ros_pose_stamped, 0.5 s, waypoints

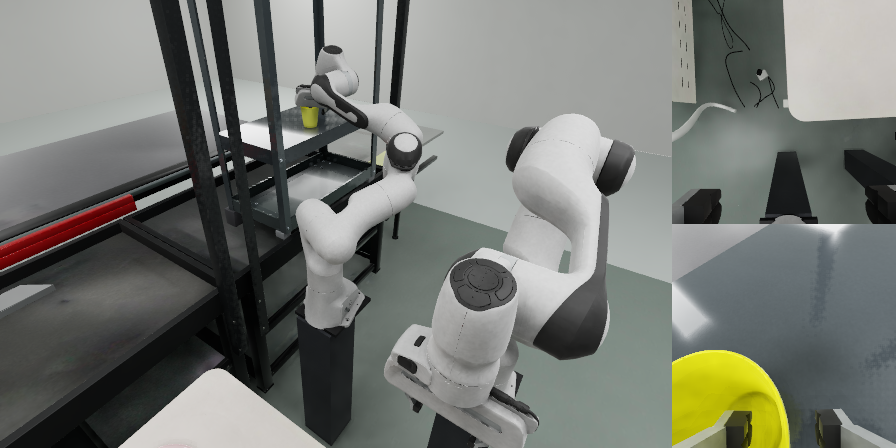R -489 -671 431, -20 -43 -88, -78 62 -12, 37. L 329 245 308, -1 1 -100, -1 -100 -1, 78. Camera 671 297 861, -67 -51 -54, -60 80 0
right_pose: {position: {x: -0.4886, y: -0.6712, z: 0.4311}, orientation: {x: 0.408, y: -0.879, z: 0.159, w: 0.189}}
right_gripper: {position: 0.0365}
left_pose: {position: {x: 0.3293, y: 0.2452, z: 0.3083}, orientation: {x: -1.000, y: 0.005, z: 0.005, w: 0.005}}
left_gripper: {position: 0.0780}

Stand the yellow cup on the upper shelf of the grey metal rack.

right_pose: {position: {x: -0.4793, y: -0.6508, z: 0.4716}, orientation: {x: 0.408, y: -0.878, z: 0.162, w: 0.190}}
right_gripper: {position: 0.0362}
